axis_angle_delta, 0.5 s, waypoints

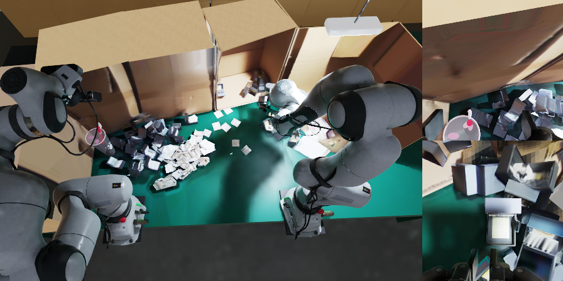R 455 -319 82, 28 -6 -96, -23 -97 0, 18. L 350 470 394, 47 -2 -88, 3 -100 4, 89. Camera -219 4 1156, 44 -1 -90, -4 -100 -1

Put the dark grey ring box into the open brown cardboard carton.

right position: 3.2 -0.8 -4.5; rotation: -0.21 -0.48 -0.85 1.3
